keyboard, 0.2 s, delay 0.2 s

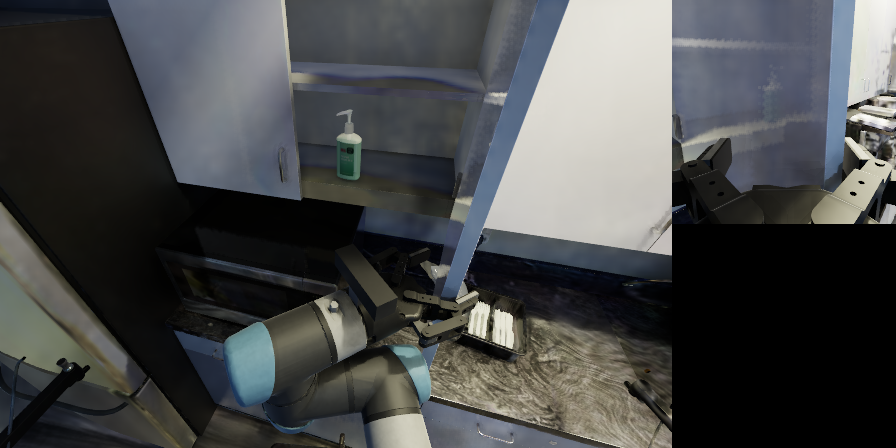R 158 319 288, 89 0 46, 46 0 -89, 85. Camera 992, 0 62 79, 100 0 0

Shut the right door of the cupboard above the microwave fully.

> a9 w4 q2
